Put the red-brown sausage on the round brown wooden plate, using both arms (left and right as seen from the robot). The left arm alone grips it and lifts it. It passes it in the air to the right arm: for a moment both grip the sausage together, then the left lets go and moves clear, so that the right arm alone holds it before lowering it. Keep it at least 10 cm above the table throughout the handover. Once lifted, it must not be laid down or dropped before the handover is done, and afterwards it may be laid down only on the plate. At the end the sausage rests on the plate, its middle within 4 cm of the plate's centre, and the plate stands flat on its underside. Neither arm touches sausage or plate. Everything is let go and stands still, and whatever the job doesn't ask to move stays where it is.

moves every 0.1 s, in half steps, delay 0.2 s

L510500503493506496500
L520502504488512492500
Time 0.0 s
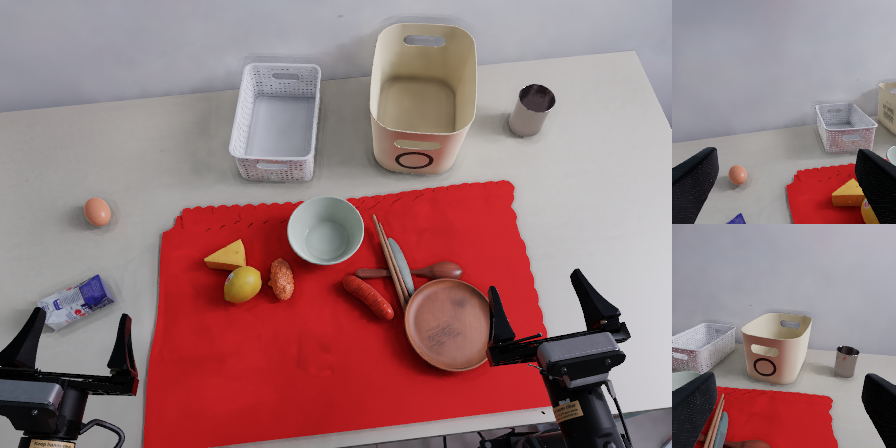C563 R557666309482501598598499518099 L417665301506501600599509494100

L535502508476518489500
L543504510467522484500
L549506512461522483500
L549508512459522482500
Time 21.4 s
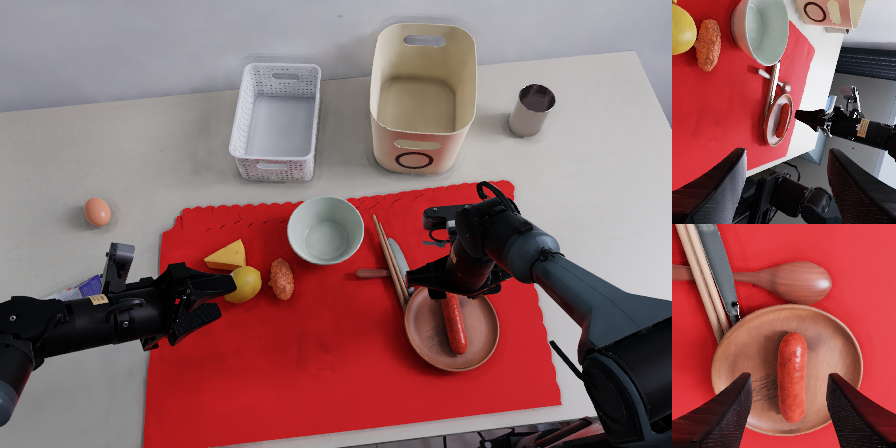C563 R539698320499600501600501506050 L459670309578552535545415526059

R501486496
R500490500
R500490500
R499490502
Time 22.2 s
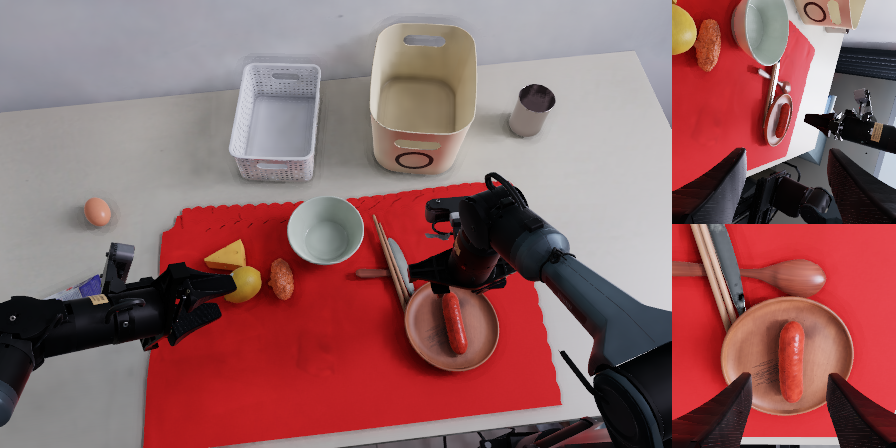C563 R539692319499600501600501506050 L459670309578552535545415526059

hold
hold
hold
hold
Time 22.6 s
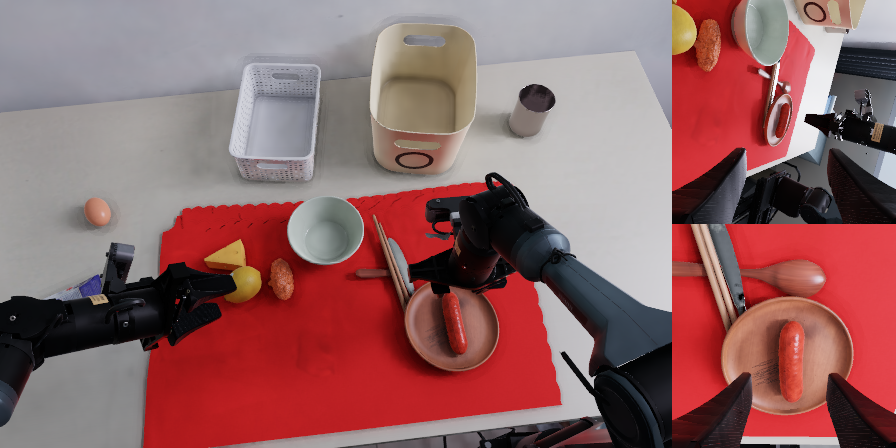C563 R539692319499600501600501506050 L459670309578552535545415526059

hold
hold
hold
hold
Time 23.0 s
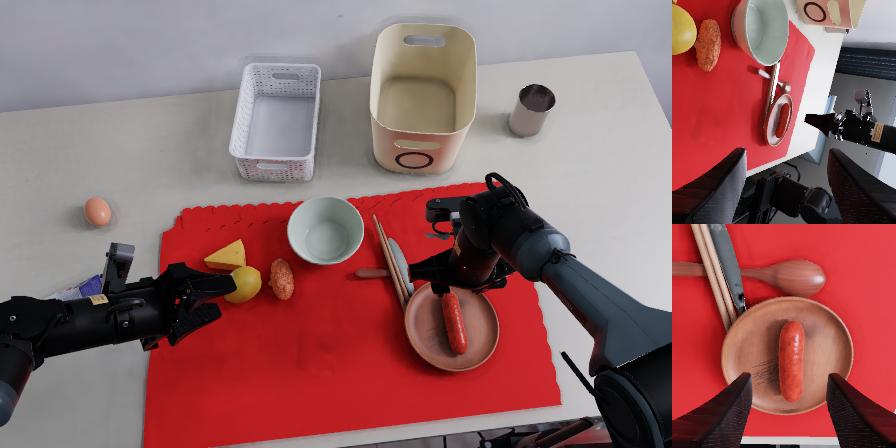C563 R539692319499600501600501506050 L459670309578552535545415526059

hold
hold
hold
hold
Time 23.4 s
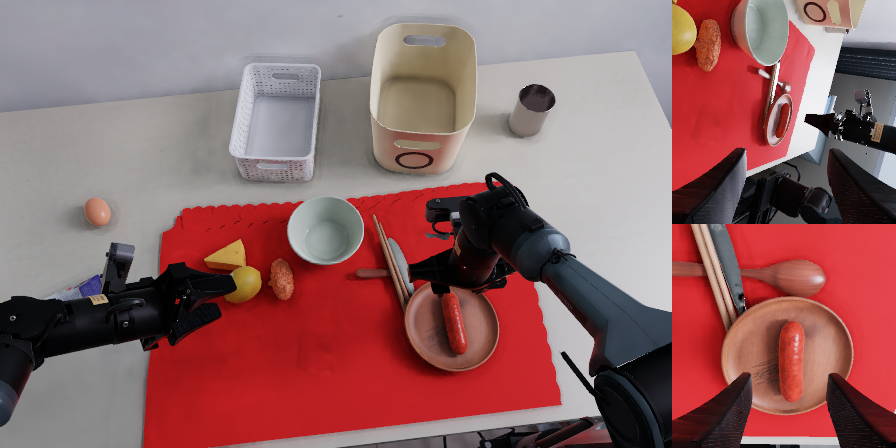C563 R539692319499600501600501506050 L459670309578552535545415526059

done
